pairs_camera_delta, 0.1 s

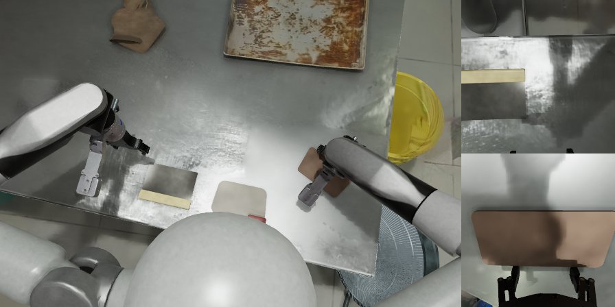R 303 16 1029, 19 3 98, -77 -61 17, 69. L -266 -15 924, 0 28 96, -98 -21 6, 69. Camera 1009, 0 -27 -96

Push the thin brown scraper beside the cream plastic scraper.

R: position x=-17 y=+10 z=-3 rotation rx=-0.4 ry=-2.5 rz=-7.6 | L: position x=+0 y=+0 z=+0 rotation rx=+0.0 ry=+0.1 rz=+0.0
